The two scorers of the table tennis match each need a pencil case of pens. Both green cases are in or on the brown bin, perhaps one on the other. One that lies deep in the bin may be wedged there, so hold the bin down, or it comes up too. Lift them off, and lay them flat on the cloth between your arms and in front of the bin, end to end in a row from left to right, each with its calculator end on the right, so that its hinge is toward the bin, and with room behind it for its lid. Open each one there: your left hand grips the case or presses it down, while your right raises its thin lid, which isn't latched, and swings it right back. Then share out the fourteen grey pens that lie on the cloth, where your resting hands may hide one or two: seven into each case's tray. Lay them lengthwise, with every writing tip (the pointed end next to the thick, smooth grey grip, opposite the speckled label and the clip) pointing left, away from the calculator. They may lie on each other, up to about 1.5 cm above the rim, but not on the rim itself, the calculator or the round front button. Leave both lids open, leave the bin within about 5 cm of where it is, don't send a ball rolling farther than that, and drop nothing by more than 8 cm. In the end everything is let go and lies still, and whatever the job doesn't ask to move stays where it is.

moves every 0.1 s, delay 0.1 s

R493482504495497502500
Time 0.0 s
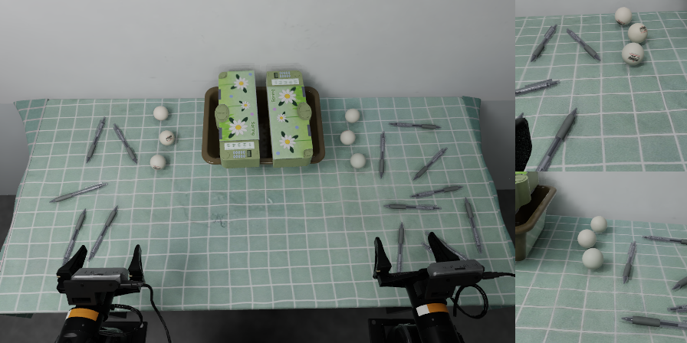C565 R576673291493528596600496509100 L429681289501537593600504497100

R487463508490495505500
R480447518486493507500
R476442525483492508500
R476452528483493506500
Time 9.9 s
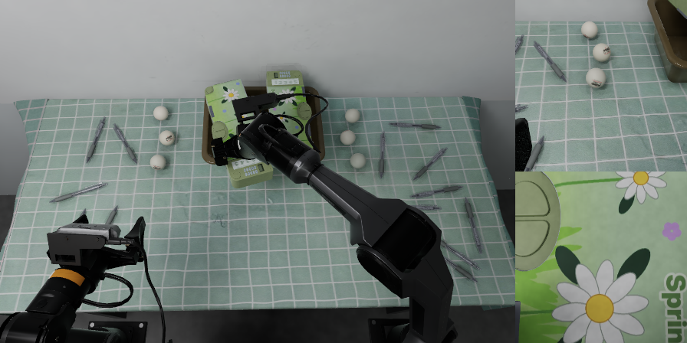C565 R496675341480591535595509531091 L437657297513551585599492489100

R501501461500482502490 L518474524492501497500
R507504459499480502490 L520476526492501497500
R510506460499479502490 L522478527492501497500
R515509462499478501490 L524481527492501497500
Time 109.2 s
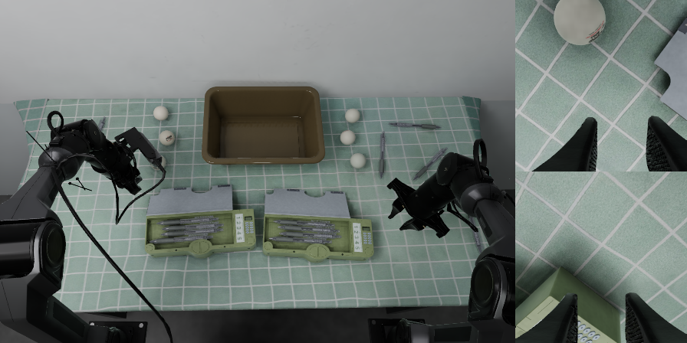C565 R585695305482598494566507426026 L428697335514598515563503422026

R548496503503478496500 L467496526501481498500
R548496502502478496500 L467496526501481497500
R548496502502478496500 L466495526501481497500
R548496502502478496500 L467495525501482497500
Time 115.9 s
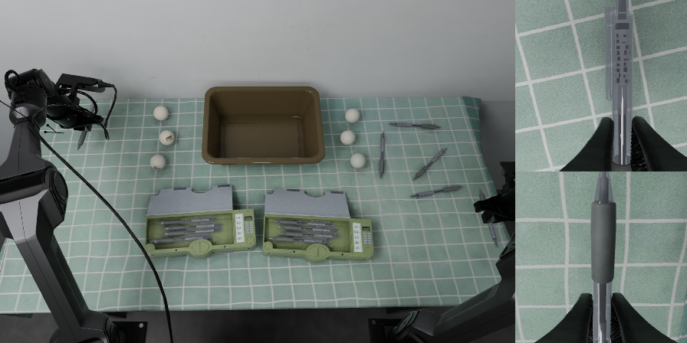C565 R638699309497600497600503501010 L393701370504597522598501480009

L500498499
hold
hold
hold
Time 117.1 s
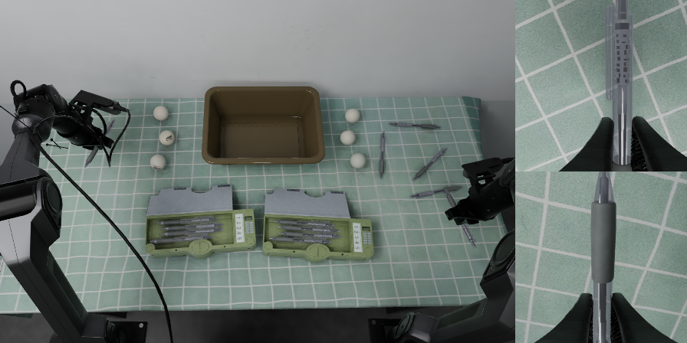C565 R618698308498600496596503526010 L405700355509598517591499459010

R458504499501482500491 L529501480502517501504
R457504500500482499491 L528501479502517501500
R457504499500482499491 L528502479502517501490
R457503499501482500491 L528502479502517501491
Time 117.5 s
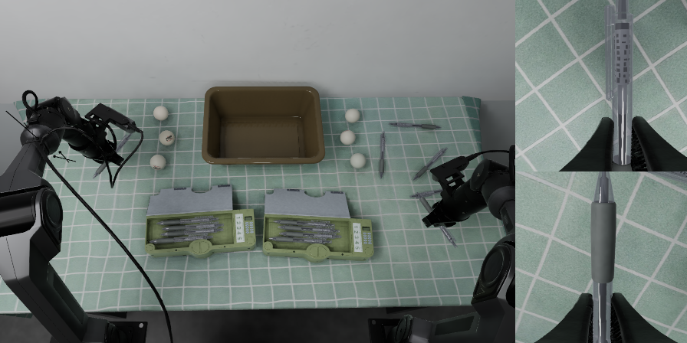C565 R604698308499600496589503545010 L414700347512598515582498443010

R458503498501482500491 L529502479502517500504
R458504498500482500491 L529502478502517500500
R457504498500482500491 L529502478501518500490
R457504498500482500491 L528502478501518501491
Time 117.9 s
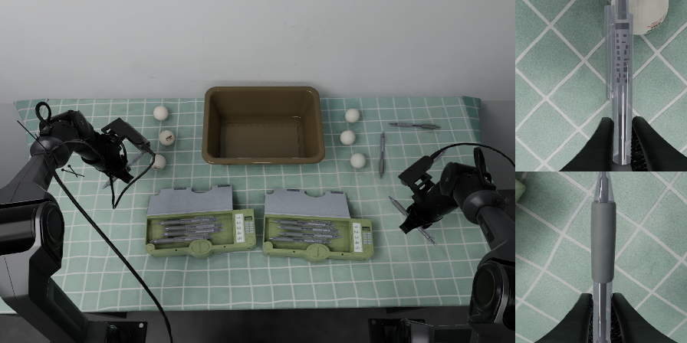C565 R590698308499600496579503562010 L423700338515598512570498429010

R458504498501483500491 L528502478501517501504
R458504498501483499491 L528502478501517501500
R458504498501483499491 L529502478501517500490
R459503498500483499491 L529502477501517500491
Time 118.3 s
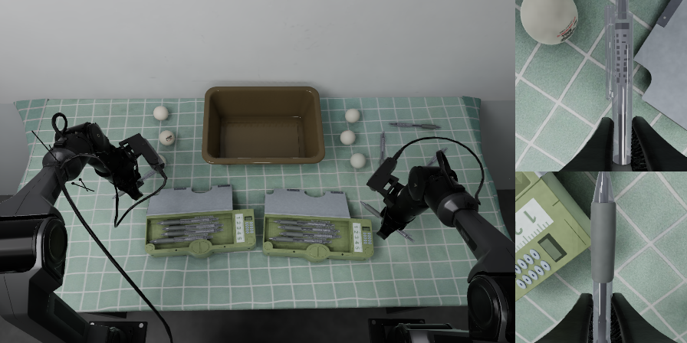C565 R575698307500600496564503577010 L433700330517598508555497417010

R458503497500483500491 L528503477501517500504
R458503498500483500491 L528503476501517501500
R458503500500483500491 L528503476501517501490
R458504500500483500491 L528502476501517500491
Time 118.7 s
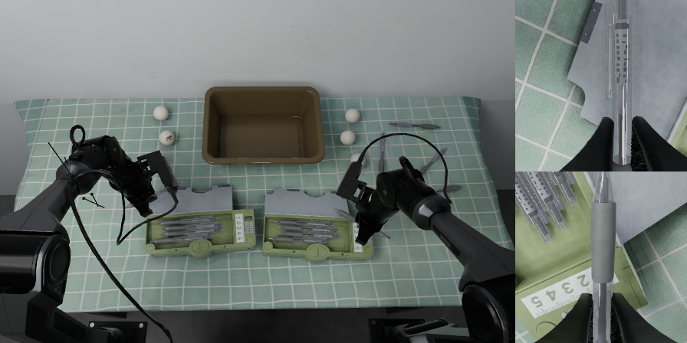C565 R561698306500600497548503588010 L442700321518598504539497408010

R458504499500483499491 L526503478501516500504
R458504499500483499491 L525503480501515500500
R461504499500484499491 L523503482501513500490
R464504498499485499491 L520502484501512500491
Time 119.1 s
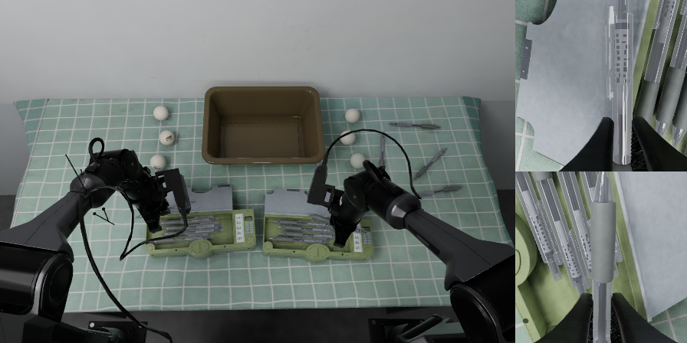C565 R546698306501600498530502595010 L450700313518598501523496403010

R469505498499488499491 L517503487501511500504
R474505498499489499491 L515503489501510500500
R479506498499491499491 L513504491501508500490
R482506498499491499491 L512505492501507500491
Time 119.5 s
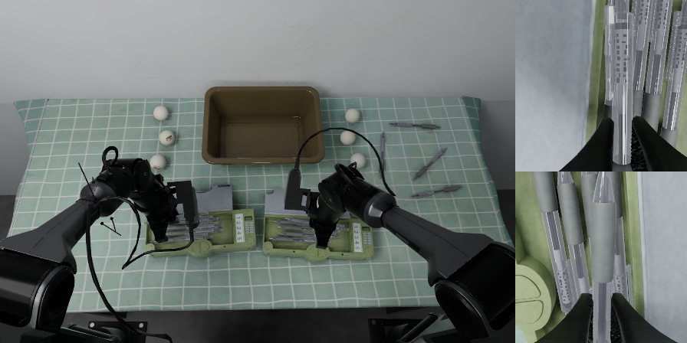C565 R535698306500600499517501599010 L456701308518598498512496401010

R486507498499493498491 L510506494501506500504
R488508498499493498491 L509507495501505500500
R490509497499494498491 L507507496501504500490
R492510497499495499491 L506508497501503500491
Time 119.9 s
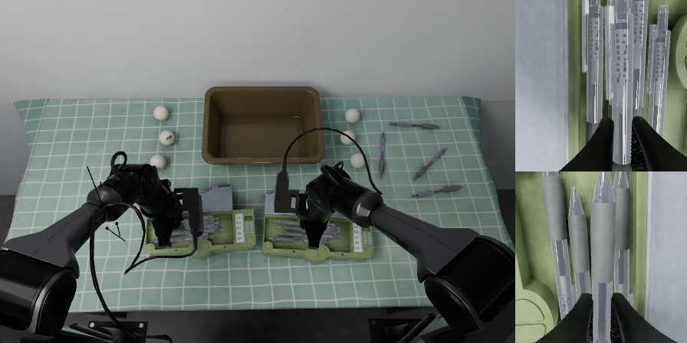C565 R531699306501600498511501599010 L458702306517598497507496400010

R494511498499496499491 L505509499501503500504
R495512499499497499491 L504510499
R496512500 L503511500501502500490
R496512501 L502513500
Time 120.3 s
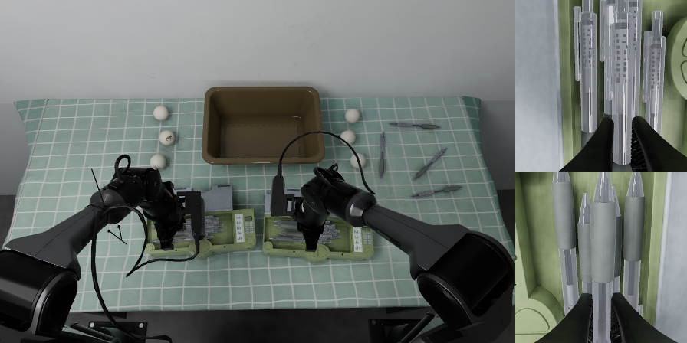C565 R530701305503600496509503600010 L459703305518598498505497400010

R497510501 L502511500500502500504
R497508500 L502508500
R498506499 L502506500500501500490
R498506499 L502506500
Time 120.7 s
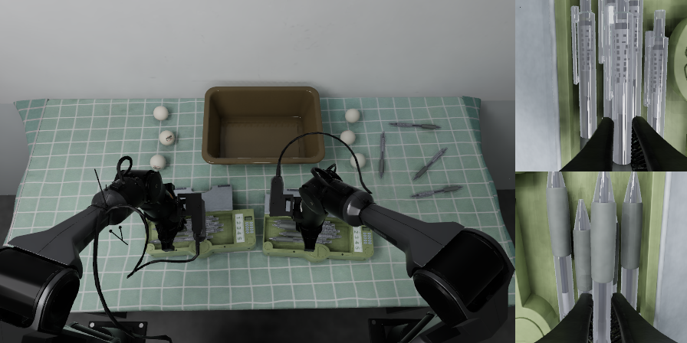C565 R529702305502600497509503600010 L460704305518598498505497400010

R499506499 L502506500499501500504
R499506498 L502506499
R499505498 L501504500500501500490
R500504498 L501502500
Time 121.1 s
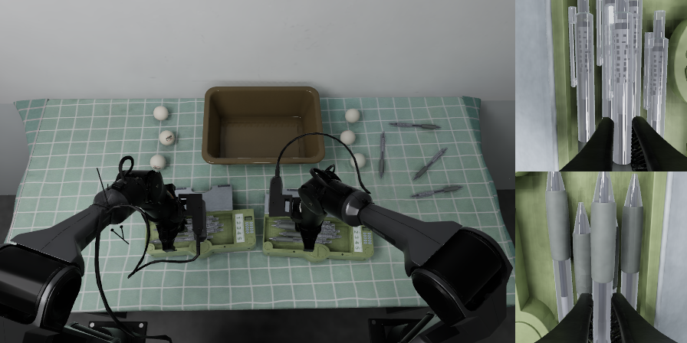C565 R529703305502600497508503600010 L460705305518598498505497400010

R501503499 L500501500500501500504
hold
L500500500500500500490
hold
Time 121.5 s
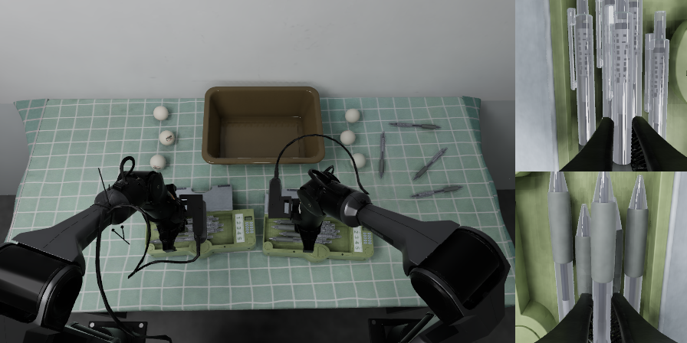C565 R529704305503600497507503600010 L460706305518598498504497400010

L500500500500500500504
R500499500500500500514 L500499500500500500514
R500499500501500500509 L500499500500500500509
R502484502501502500505 L498482501501498500500
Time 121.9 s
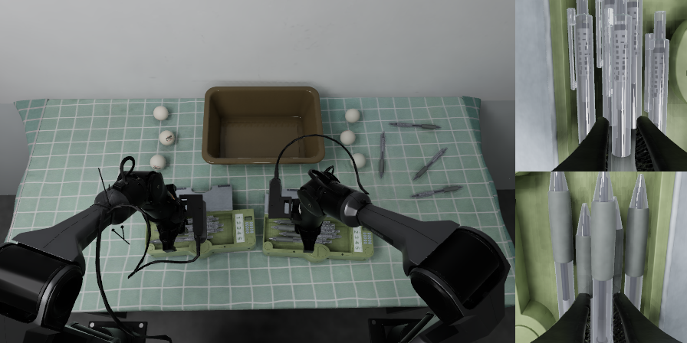C565 R529704305503600497507503600016 L460706305518598498504497400017

R504468504501504501500 L496465501502496500500
R512468513501511502500 L488460502505489500511
R522475520501519502500 L480465501507483500511
R528486525501524502500 L474473501508479500514
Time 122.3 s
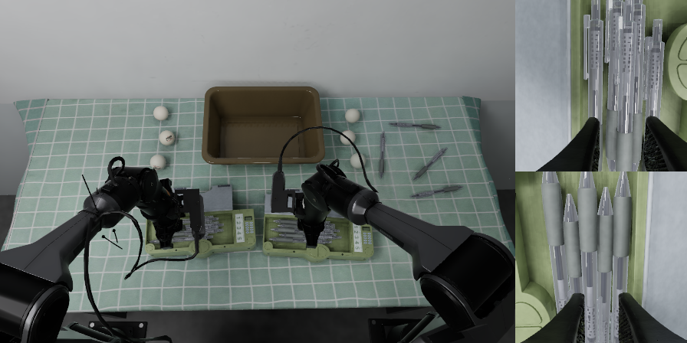C565 R531698307502600498511501599019 L459697306519598504510502400026

R528490526502526502500 L472479499508478499510
R527492527502527502505 L472482499509477499514
R527492527502527503505 L472483499510477498510
R528494528502527503500 L473483500512477498513
